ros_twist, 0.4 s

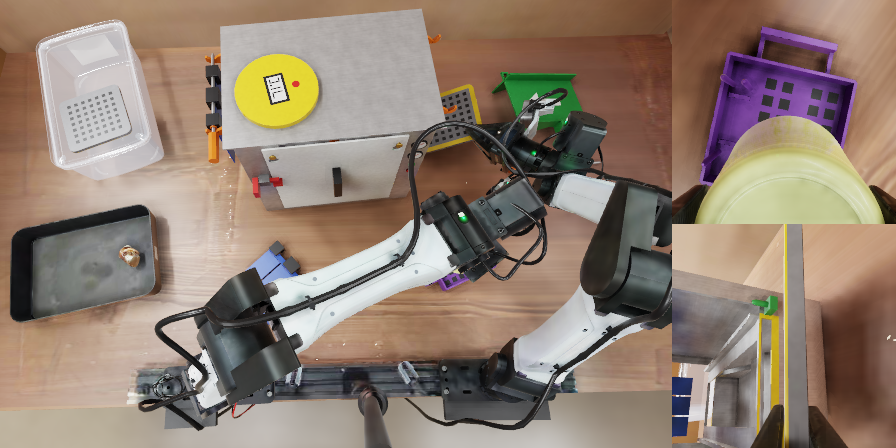R 460 -242 105, 65 69 -30, 3 -42 -91, 7. L 224 -190 151, 19 -37 -91, -82 -57 7, 62. Camera 64 30 783, 30 0 -96, -2 -100 -1

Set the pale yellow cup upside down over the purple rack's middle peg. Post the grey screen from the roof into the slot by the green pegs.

right_twist: {linear: {x: -0.001, y: 0.001, z: 0.001}, angular: {x: 0.00, y: 0.00, z: 0.00}}
right_gripper: {position: 0.000}
left_twist: {linear: {x: -0.005, y: -0.028, z: -0.026}, angular: {x: 0.04, y: -0.03, z: 0.00}}
left_gripper: {position: 0.020}
